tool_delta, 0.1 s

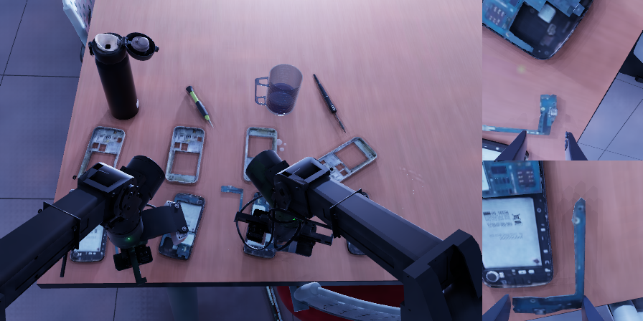R 120 820 310, 0 100 0, 96 0 -27, 46. L -146 819 290, -1 100 -2, 33 -1 -94, 27. Camera 868, 5 86 51, 100 -6 0

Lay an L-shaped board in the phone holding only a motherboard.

R498487504500499500495 L500500500500500500501
